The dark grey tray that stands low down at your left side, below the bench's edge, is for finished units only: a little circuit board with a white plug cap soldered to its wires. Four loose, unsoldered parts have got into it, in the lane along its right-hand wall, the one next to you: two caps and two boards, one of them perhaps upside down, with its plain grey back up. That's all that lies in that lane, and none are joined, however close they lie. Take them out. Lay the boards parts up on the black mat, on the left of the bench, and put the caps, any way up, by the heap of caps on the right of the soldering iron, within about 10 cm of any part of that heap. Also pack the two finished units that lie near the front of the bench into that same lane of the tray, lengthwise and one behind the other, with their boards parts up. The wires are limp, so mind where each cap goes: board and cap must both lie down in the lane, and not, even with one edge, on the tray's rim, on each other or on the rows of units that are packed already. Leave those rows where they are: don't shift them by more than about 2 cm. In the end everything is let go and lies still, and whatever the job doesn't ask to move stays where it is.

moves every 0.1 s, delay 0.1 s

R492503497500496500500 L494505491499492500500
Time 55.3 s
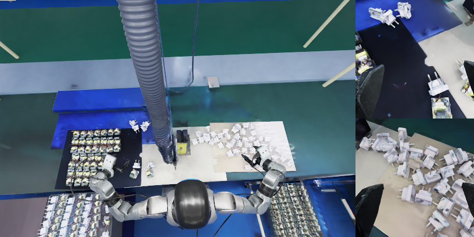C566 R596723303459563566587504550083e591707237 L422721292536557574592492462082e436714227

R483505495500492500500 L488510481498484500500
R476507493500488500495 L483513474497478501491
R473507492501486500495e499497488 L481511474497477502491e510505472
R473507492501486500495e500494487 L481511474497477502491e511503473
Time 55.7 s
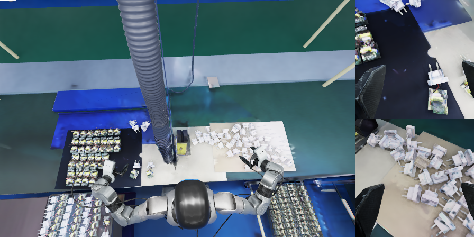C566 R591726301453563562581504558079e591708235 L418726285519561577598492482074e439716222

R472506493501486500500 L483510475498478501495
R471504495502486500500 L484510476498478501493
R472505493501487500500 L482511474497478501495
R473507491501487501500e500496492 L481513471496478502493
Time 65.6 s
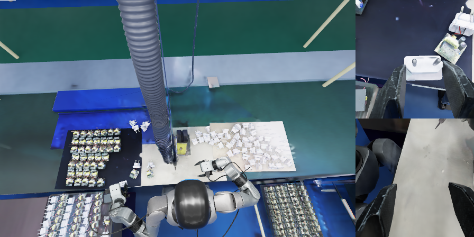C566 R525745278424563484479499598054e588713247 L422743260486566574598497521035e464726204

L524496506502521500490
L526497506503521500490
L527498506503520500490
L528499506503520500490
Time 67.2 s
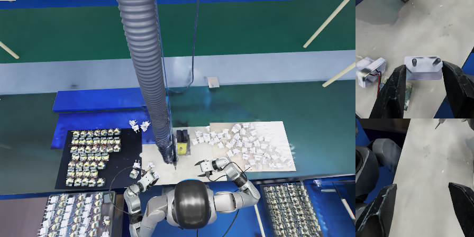C566 R525745278424563484479499598054e588713247 L472746271564560548562498421035e455721204

L523503497500511501490
L527505496500513502490
L524504496500511502490
L526505496500511502490
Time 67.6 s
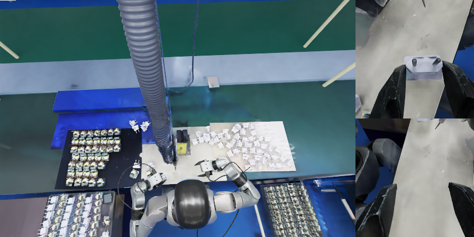C566 R525745278424563484479499598054e588713247 L482747269570561536547499412035e453721207

L530506496500512502490e491503514
L528506496500512502490e491504515
L525508496499507501490
L521509499499502500490
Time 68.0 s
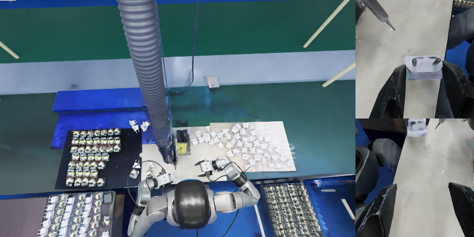C566 R525745278424563484479499598054e588713247 L492749268574563525533499405035e451723211

L518509500499501500490
L514507501
L510505501
L506506502
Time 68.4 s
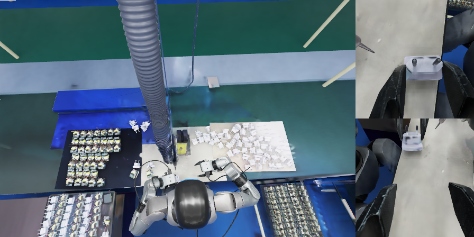C566 R525745278424563484479499598054e588713247 L499752267574563521530497405035e451725213

L504506503
L504506504
L504506504
L504506504
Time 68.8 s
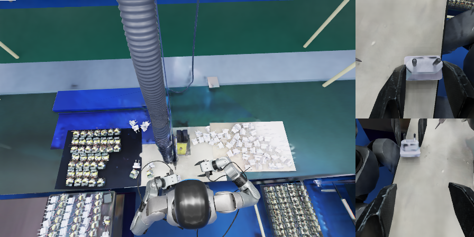C566 R525745278424563484479499598054e588713247 L501754267574563521530497405035e452726214

L503506504
L501504504
L499501504
L498500504
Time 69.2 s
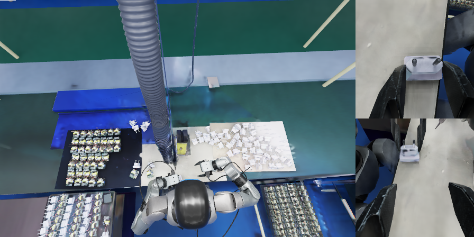C566 R525745278424563484479499598054e588713247 L502756267574564521530497405035e453727214

L498499504
L498499504
L498499504
L497500504
L498500502
